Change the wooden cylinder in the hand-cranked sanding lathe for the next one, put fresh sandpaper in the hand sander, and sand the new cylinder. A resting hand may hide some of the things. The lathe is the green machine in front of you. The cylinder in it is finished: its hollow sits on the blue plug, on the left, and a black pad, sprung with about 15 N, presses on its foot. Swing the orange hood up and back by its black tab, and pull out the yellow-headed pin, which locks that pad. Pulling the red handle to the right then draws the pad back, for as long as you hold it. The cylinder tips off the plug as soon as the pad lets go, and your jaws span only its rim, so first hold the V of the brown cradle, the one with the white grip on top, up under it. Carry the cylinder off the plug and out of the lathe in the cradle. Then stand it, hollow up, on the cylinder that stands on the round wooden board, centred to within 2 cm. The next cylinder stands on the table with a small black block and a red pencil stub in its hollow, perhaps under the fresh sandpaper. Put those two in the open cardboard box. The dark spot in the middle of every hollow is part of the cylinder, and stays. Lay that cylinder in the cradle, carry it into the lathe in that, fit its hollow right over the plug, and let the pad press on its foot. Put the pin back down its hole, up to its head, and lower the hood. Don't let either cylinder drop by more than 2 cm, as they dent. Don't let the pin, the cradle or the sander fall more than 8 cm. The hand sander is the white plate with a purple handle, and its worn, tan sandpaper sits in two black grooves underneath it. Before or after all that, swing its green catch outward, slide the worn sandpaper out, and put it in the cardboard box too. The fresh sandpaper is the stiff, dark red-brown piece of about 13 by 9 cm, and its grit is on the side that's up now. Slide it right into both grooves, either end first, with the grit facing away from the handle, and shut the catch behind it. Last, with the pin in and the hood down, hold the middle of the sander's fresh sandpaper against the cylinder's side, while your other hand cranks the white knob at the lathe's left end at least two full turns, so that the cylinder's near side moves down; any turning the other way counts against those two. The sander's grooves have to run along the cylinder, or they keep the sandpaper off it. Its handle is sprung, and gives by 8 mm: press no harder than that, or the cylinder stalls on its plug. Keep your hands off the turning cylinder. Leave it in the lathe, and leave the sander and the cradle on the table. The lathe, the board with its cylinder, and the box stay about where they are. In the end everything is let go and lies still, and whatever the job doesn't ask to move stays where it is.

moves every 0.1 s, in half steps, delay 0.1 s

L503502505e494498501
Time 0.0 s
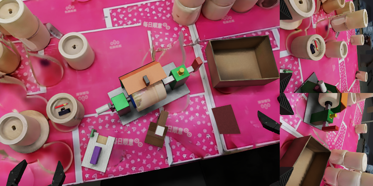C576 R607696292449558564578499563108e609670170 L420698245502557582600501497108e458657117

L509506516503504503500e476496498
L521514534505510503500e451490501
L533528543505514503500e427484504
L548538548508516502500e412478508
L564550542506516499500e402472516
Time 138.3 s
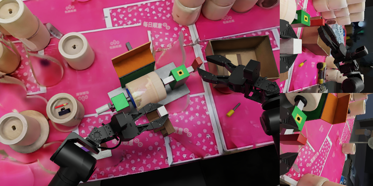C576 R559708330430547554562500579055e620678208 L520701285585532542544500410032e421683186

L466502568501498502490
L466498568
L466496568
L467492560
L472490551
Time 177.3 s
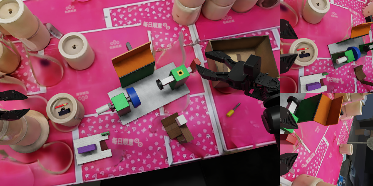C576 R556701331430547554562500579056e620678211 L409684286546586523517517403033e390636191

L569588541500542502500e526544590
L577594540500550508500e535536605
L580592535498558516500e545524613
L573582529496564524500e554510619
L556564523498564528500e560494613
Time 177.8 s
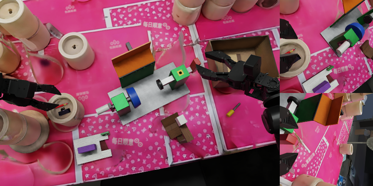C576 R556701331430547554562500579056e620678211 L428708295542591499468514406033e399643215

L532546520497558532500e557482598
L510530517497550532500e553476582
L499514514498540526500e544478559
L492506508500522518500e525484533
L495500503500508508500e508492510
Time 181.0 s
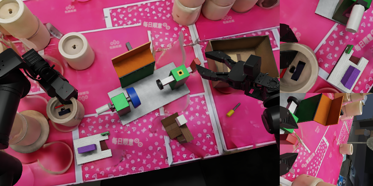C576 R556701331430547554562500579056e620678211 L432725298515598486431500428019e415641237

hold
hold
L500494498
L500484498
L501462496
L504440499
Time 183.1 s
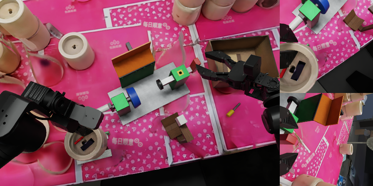C576 R556701331430547554562500579056e620678211 L462691267519598491463499407019e393626211

L569518494502494500490
L542512497
L540518497500500500490
L550530506502496500490
L549526503
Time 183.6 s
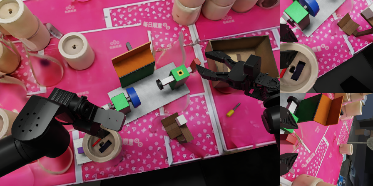C576 R556701331430547554562500579056e620678211 L474696266519598493467499406019e397627219

L545528500500498498490
L552536506
L547532503500498500490
L547532503
L550534507502496500490
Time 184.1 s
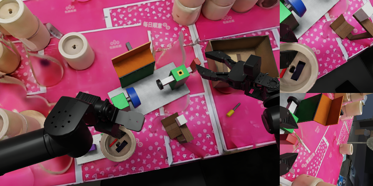C576 R556701331430547554562500579056e620678211 L487706267519598493470499405019e405633229

L546530505
L538524503500498498490
L532520505
L528516504500498500490
L523512505
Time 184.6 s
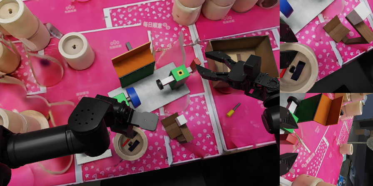C576 R556701331430547554562500579056e620678211 L496713267520598493472499404019e411638235

L519510506
L515508506
L513504505
L511502505502498499490
L511502505
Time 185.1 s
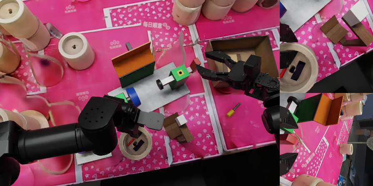C576 R556701331430547554562500579056e620678211 L500716268520598493473499404019e415640238

L511500505
L513500505
L509500506
L507496506
L503494505
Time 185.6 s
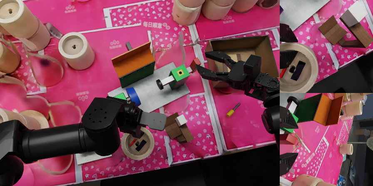C576 R556701331430547554562500579056e620678211 L501717267520598493473499404019e416641238

L503494505
L503494505
L503494505
L503494505
L503494505
L503494505
L501496504
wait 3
L500500500
L500504500
L500508500
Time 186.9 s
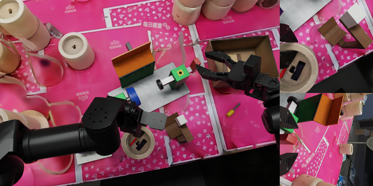C576 R556701331430547554562500579056e620678211 L502717268520598494473500404019e416642238

L499512498
L499514498
L499512498
L499512498
L499514496
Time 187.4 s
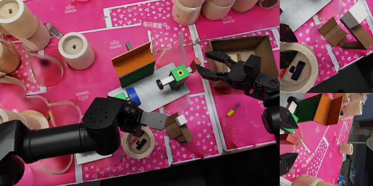C576 R556701331430547554562500579056e620678211 L502718269520598495473500404019e416642238

L499514498496500499490
L499512498
L497514497
L499514496
L499516498
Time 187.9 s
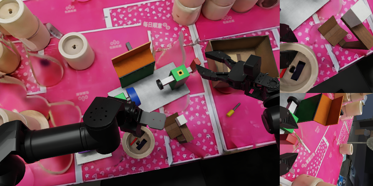C576 R556701331430547554562500579056e620678211 L502721268521598494473499404019e416643238

L499512498
L499512496
L499514496
L499516496
L499514496
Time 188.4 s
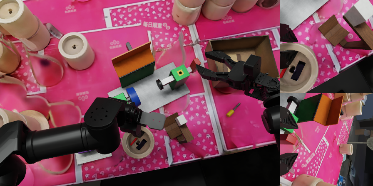C576 R556701331430547554562500579056e620678211 L502723268521598494473499404019e416644237

L499512496
L500510498
L500510498
L501510496
L499512496
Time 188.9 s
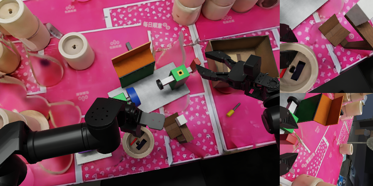C576 R556701331430547554562500579056e620678211 L502725269521598494473499404019e417645237

L499512496
L499514496
L497516495
L500500500
hold
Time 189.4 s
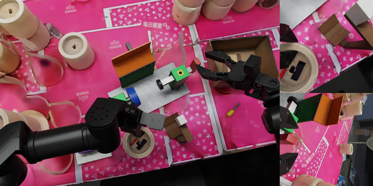C576 R556701331430547554562500579056e620678211 L502725269521598493473500404019e417646237

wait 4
L499504498
L500506498
L500506500
L498508500
L499508498
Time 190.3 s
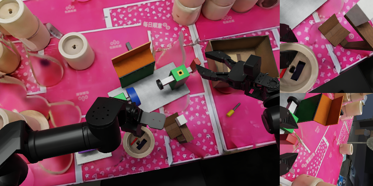C576 R556701331430547554562500579056e620678211 L502725269521598493473499404019e417646238

L499508498502500499516
L499508498502500499516
L499508498500500500514
L499506498498500500506
L499506498
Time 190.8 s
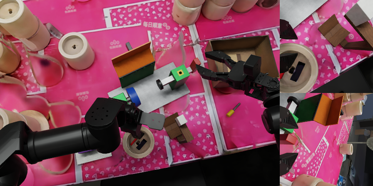C576 R556701331430547554562500579056e620678211 L502726269522597494472500404033e417646237

L499506498
L499506498
L499506498
L499490498
L497474497
L487446495503508503500
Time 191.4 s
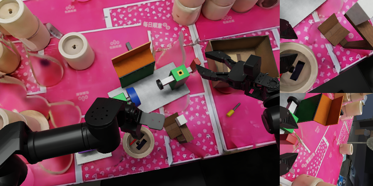C576 R556701331430547554562500579056e620678211 L502725268522597493473499404033e416645237

L478428491505514503500
L459434482505522503500
L445448473507528506500
L435468469506532508500
L436478467506534508500
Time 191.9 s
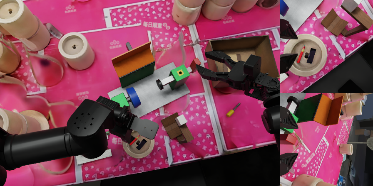C576 R556701331430547554562500579056e620678211 L491710263516598493453502412033e407634232

L454488479505520505500
L454494477503522505500
L443496472504532507500
L455498481503520505500
L456500479503520505500
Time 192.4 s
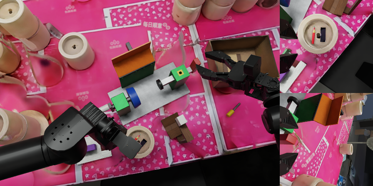C576 R556701331430547554562500579056e620678211 L479708257510599494435502424033e399628222

L442504476507530506500
L457504482503520505500
L457502480503520505500
L451502480505526505500
L455504481503520505500
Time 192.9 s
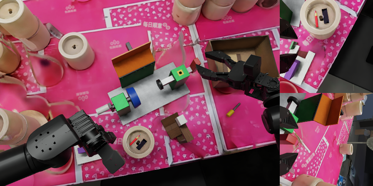C576 R556701331430547554562500579056e620678211 L468709253505600497420502440033e394626214

L464504486503516505500
L466502488503514505500
L472502487501512502500
L478502491501510502500
L481502494501508502500
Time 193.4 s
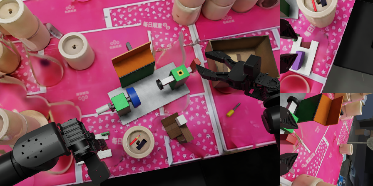C576 R556701331430547554562500579056e620678211 L459710249502600499412501452033e391625207

L485500494501506502500
L486500497500506502500
L489500495500506500500
L488502497502504500500
L488502497502504500500
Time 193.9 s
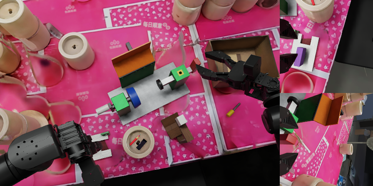C576 R556701331430547554562500579056e620678211 L456710248501600499410500457033e390625204

L491500496
L494500499
hold
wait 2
R500494498500500500495
R501490496502500500495
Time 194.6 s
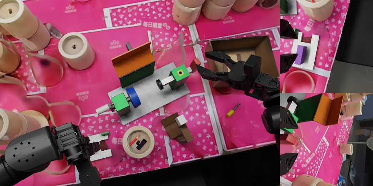C576 R556700330430547554562501579055e620678211 L455710247500600500409500458033e390625203

R503478488502500500485
R504470484500500500487
R504460482500500500480
R504454482500500500485
R505440487500500500483
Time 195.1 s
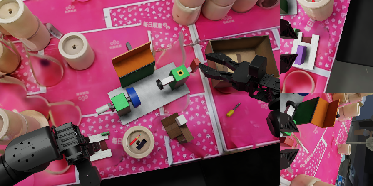C576 R556694327430547554562501579036e621677210 L455710247500600500409500458033e390625203

R504430493502500500489
R502438499504500499492
R500454500
R500474502
R500488502
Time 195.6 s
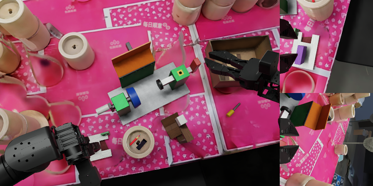C576 R557682325430547554562500579021e622677213 L455710247500600500409500458033e390625203

hold
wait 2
R496498499e499500504
R482500498500496502500e496502509
R459502492498490501500e492506519
R439504490498484501500e487508528
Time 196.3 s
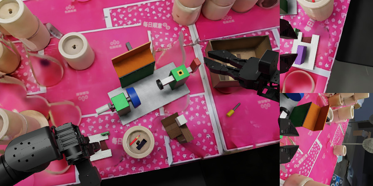C576 R553681325429547552559501580021e621677216 L455710247500600500409500458033e390625203

R422502484500480502500e484510533
R407502478500476502500e481510539
R392500469498472501500e475510547
R382500460498468501500e471510553
R376498453500466500500e470506557
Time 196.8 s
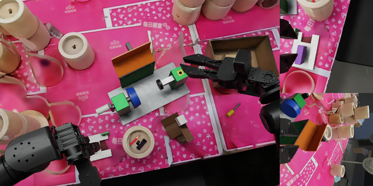C576 R530682318419547534540502592021e616679225 L455710247500600500409500458033e390625203

R372500441500464498500e467504560
R373502429501460494500e464500566
R377504422502458490500e461496569
R385506414505458489500e461492569
R396510408505456487500e462488567
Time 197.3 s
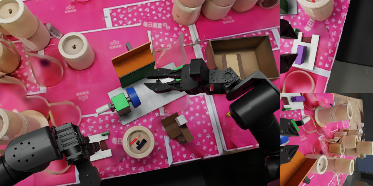C576 R499683300415552506507500600021e608679240 L455710247500600500409500458033e390625203

R410518403506456483500e462482567
R424526404508458481500e462478565
R438532403509458478500e465476562
R458542408510460476500e466472560
R472544416512462474500e470468557
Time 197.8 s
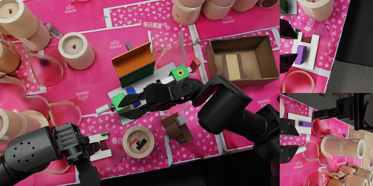C576 R482690275428567480470495595021e599674256 L455710247500600500409500458033e390625203

R489552425513466472500e474466551
R502554437515470473500e477464548
R514556448515472473500e480466543
R524556458515474473500e481466539
R532552470512478474500e484466535
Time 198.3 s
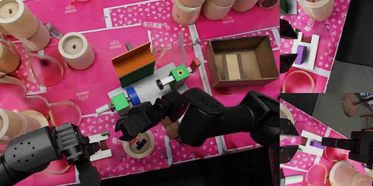C576 R483702261450582473447495584021e594667266 L455710247500600500409500458033e390625203

R534548479512480476500e487468530
R535544490511484478500e490470526
R534538496511488480500e491474521
R531530501510492484500e494480517
R522520501507494489500e495484511
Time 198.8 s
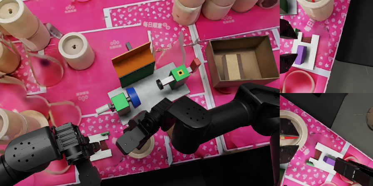C576 R492714256472593476434499575021e591660273 L455710247500600500409500458033e390625203

R513512499503496495500e498490508
R506504501e499496504
hold
hold
hold
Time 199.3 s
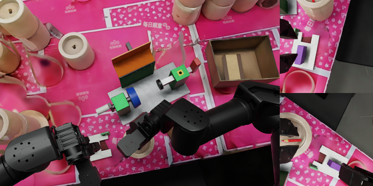C576 R493715256474594477433500574021e590658274 L455710247500600500409500458033e390625203

hold
R500504500500496498500
R500508500
R498516500500494500500
R497518497500492500500
R502520499500494500500
R502514500
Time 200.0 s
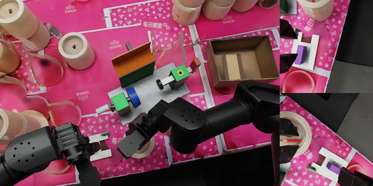C576 R493718256476594476428500570021e591658274 L455710247500600500409500458033e390625203

R502514500500498500500
R500516500
R502516500
R502514500
R502512500
